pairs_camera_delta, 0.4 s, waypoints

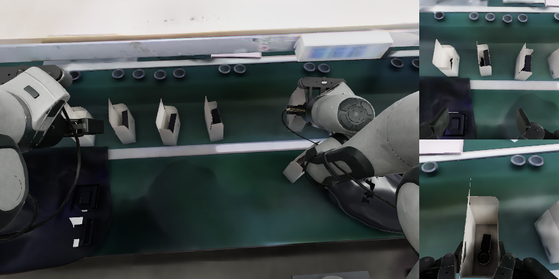R 313 -101 844, 5 -15 99, 100 7 -4, 48. L -293 -21 549, -2 1 100, 100 -5 2, 89. Camera 852, 0 -45 -89

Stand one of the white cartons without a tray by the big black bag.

R: position x=-50 y=+32 z=-18 rotation rx=+0.1 ry=-0.1 rz=+0.3 grip=-1 | L: position x=+0 y=+0 z=+0 rotation rx=+0.2 ry=-0.1 rz=-0.3
